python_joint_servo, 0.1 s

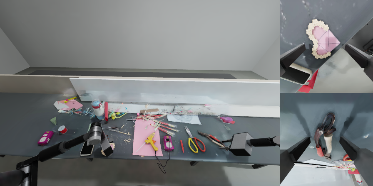R joints 92 -60 -55 -86 48 98 108, 444 -621 20, 31 29 -90, -68 73 0, 60. L joints -108 -71 157 -119 -25 107 -21, 411 225 38, 1 0 -100, -80 -60 -1, 82. Torso joints 551. Base. Camera 139 1 770, 77 0 -63, 0 -100 0
right.servo_j([1.614, -1.042, -0.956, -1.493, 0.844, 1.708, 1.888])
right.gripper.move(0.060)
left.servo_j([-1.890, -1.234, 2.738, -2.077, -0.431, 1.864, -0.362])
left.gripper.move(0.082)
torso.move(0.551)
base.move(0.000, 0.000, 0.000)

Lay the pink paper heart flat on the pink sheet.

right.servo_j([1.620, -1.027, -0.952, -1.527, 0.855, 1.754, 1.918])
left.servo_j([-1.840, -1.255, 2.701, -2.060, -0.391, 1.867, -0.323])
base.move(0.000, 0.000, 0.001)
